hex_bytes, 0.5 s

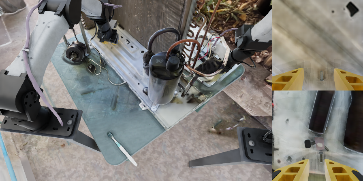R 348 687 458, -23 95 22, 71 1 70, 18. L -188 682 649, 1 98 21, 98 3 -18, 36. Camera 722, -6 89 45, 100 7 0

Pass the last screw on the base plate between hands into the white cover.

800800800800800800CC88077FC7FF8008008009DF
